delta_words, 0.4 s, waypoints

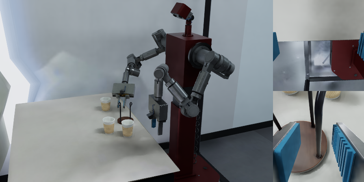R -99 766 1825, -11 57 -82, -99 1 14, 30. L 105 724 1417, -1 100 2, -33 -3 94, 74. Camera 857, 0 34 94, 100 0 0

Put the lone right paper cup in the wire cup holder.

R left 83 up 93 away 92 tipaway 8 cw 18 tipright 13 close 1 L tipaway 0
